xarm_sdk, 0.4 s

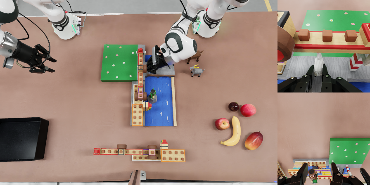R 459 -400 329, -2 47 -88, -100 -1 2, 50. L 339 60 61, 0 -73 -69, -100 0 0, 19. Camera 855 34 1047, -33 -1 -94, 0 100 -2
right.set_servo_cartesian([459.0, -399.9, 328.9, 178.8, 28.3, -90.2])
right.set_gripper_position(478)
left.set_servo_cartesian([338.9, 59.9, 60.8, 179.6, -46.5, -89.6])
left.set_gripper_position(183)

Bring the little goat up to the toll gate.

right.set_servo_cartesian([438.2, -338.9, 294.1, 179.3, 32.1, -90.4])
right.set_gripper_position(446)
left.set_servo_cartesian([337.8, 60.3, 61.4, 179.6, -46.5, -89.6])
left.set_gripper_position(461)
